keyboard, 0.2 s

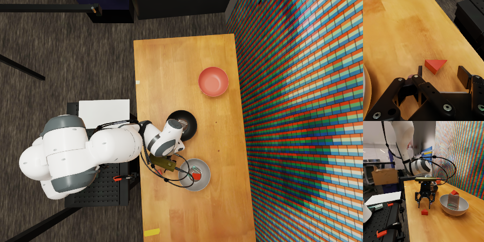R -113 1210 -124, -27 72 -64, -92 -1 38, 64. Camera 1246, 1 99 11, 100 -1 0

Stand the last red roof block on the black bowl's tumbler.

> a3 f5 s4 x1
